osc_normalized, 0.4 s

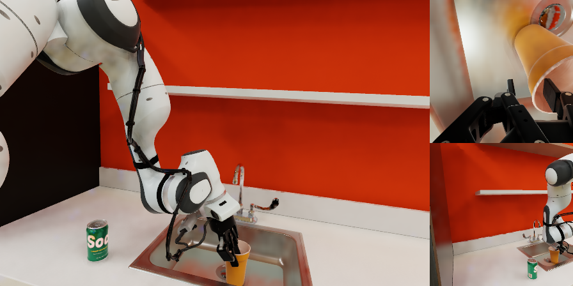R 530 -261 3, 16 -34 -93, 99 1 17, 39. Camera -91 -347 437, 95 26 -15, 27 -96 5

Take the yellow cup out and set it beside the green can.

[0.000, 0.000, 0.000, 0.000, 0.000, 0.000, 0.10]
